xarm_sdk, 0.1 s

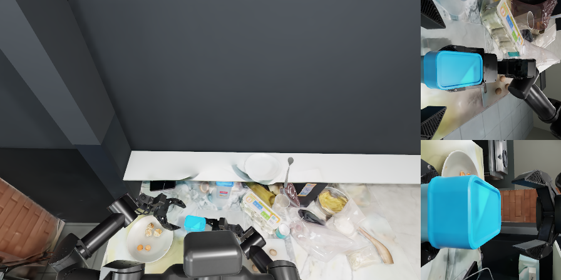R 331 72 104, 16 96 -24, 99 -16 1, 59. L 342 113 206, -14 -83 -54, -98 17 -1, 103. Camera -53 10 1303, 65 -2 -76, 0 -100 3
right.set_servo_cartesian([331.4, 72.0, 104.4, 178.5, -76.0, 82.0])
right.set_gripper_position(486)
left.set_servo_cartesian([342.4, 113.2, 206.4, -179.4, -57.6, -100.5])
left.set_gripper_position(850)

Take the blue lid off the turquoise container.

right.set_servo_cartesian([331.4, 71.9, 104.5, 178.3, -76.1, 82.2])
right.set_gripper_position(148)
left.set_servo_cartesian([333.0, 80.2, 189.3, -179.6, -58.4, -100.2])
